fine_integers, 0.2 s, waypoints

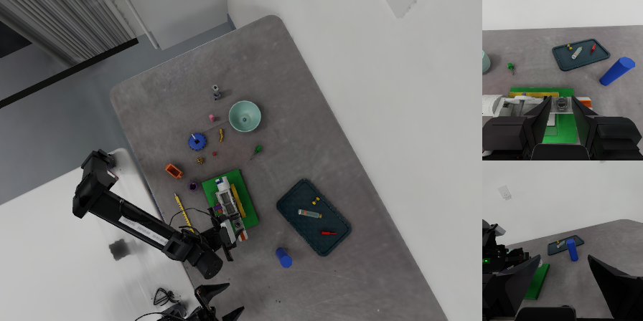R 238 -297 179, 99 6 -12, 3 -96 -27, 86. L 345 -121 122, 74 -8 -66, -11 -99 0, 34. Camera 413 -17 936, 5 10 -99, 88 -47 0
23838,-29651,17890,-21875,2301,-19178,8640,34549,-12099,12190,28195,-1549,12647,3388

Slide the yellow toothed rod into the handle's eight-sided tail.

23836,-29649,17900,-21875,2297,-19181,8640,33017,-11597,14084,28415,-2612,12014,3374
